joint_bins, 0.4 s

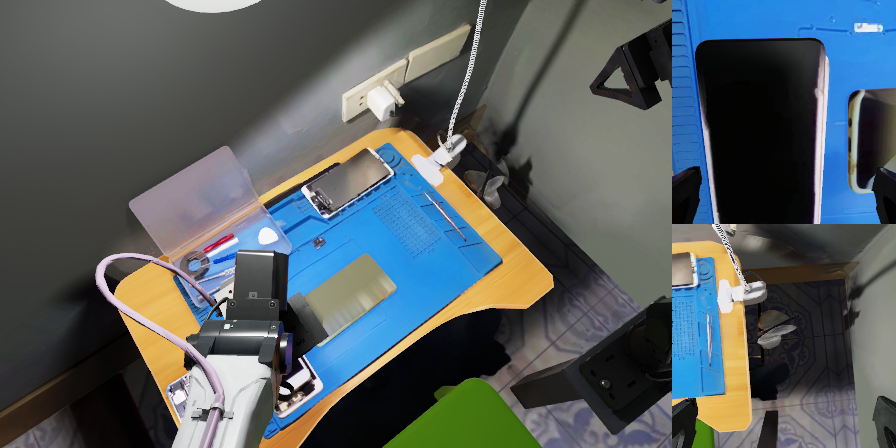R joints -13 75 91 -78 -6 -12, 280 -360 305, 48 -2 -88, 0 -100 2, 90. L joints -33 97 57 -37 -3 -35, 284 137 54, 21 -8 -97, 4 -100 9, 89. Camera 130 129 707, 36 -23 -90, -53 -85 0

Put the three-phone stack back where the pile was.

128 128 128 128 128 128 255 129 139 128 128 129 128 254
